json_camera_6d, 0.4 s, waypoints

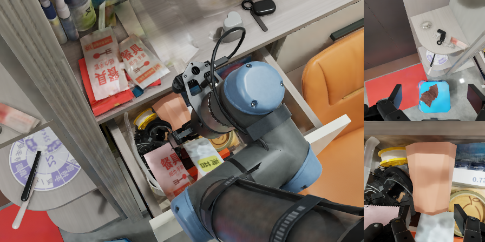R 18 23 829, -28 22 93, 82 -45 36, 62. L -410 89 229, -11 -10 99, 98 -15 10, 88. Camera 891, 0 -40 -92
{"right": {"position": [0.018, 0.023, 0.829], "rotation": [-0.502, -0.863, 0.054, 0.817, -0.453, 0.358], "gripper": 0.062}, "left": {"position": [-0.410, 0.089, 0.229], "rotation": [-0.136, -0.984, -0.118, 0.984, -0.148, 0.096], "gripper": 0.088}}

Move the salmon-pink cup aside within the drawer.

{"right": {"position": [0.014, 0.026, 0.843], "rotation": [-0.502, -0.863, 0.053, 0.817, -0.453, 0.358], "gripper": 0.062}, "left": {"position": [-0.410, 0.089, 0.229], "rotation": [-0.136, -0.984, -0.119, 0.984, -0.148, 0.096], "gripper": 0.088}}
